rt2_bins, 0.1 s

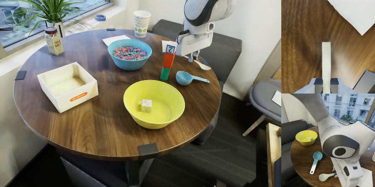R 525 -180 28, -24 10 -97, -36 -93 0, 9. Camera 404 527 410, 33 -66 -67, -85 -51 9

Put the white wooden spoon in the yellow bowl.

0 128 133 149 126 123 128 241
